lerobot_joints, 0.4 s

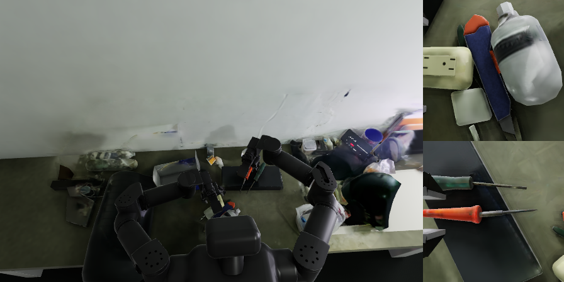R joints -80 -37 85 -80 16 -14 82, 521 -161 129, 6 -4 -100, 53 85 0, 37. L joints -70 39 -89 -109 -23 -1 -73, 383 36 77, 6 -17 -98, -30 94 -18, 87. Camera -102 43 1290, 57 -1 -82, -5 -100 -2
{"right_j1.pos": -79.7, "right_j2.pos": -37.0, "right_j3.pos": 84.9, "right_j4.pos": -80.3, "right_j5.pos": 16.1, "right_j6.pos": -13.8, "right_j7.pos": 82.4, "right_grip.pos": 35, "left_j1.pos": -70.3, "left_j2.pos": 38.9, "left_j3.pos": -89.2, "left_j4.pos": -108.8, "left_j5.pos": -22.5, "left_j6.pos": -1.1, "left_j7.pos": -73.5, "left_grip.pos": 81}

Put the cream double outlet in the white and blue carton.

{"right_j1.pos": -79.7, "right_j2.pos": -37.0, "right_j3.pos": 84.9, "right_j4.pos": -80.3, "right_j5.pos": 16.1, "right_j6.pos": -13.8, "right_j7.pos": 82.4, "right_grip.pos": 35, "left_j1.pos": -68.0, "left_j2.pos": 33.6, "left_j3.pos": -92.5, "left_j4.pos": -101.4, "left_j5.pos": -25.7, "left_j6.pos": -1.7, "left_j7.pos": -72.1, "left_grip.pos": 81}
